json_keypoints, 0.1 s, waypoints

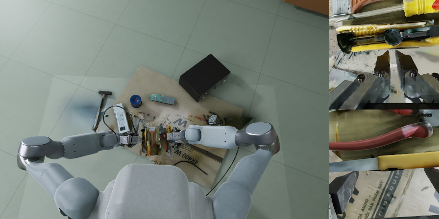R 373 -65 81, 12 35 -93, 98 8 15, 88. L 362 131 78, 23 -48 -84, -97 -6 -23, 9. Camera 55 -20 1461, 35 1 -94, 5 -100 1
{"right": {"points": [358.4, -107.5, 192.2, 319.5, -69.5, 72.5, 425.5, -60.8, 89.1]}, "left": {"points": [333.9, 188.7, 179.0, 348.0, 129.7, 74.5, 375.9, 131.5, 81.2]}}

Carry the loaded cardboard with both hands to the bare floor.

{"right": {"points": [319.0, -55.2, 199.3, 285.7, -11.8, 79.8, 390.2, -5.6, 100.7]}, "left": {"points": [290.7, 209.4, 176.4, 305.9, 146.4, 74.4, 333.4, 147.0, 82.1]}}
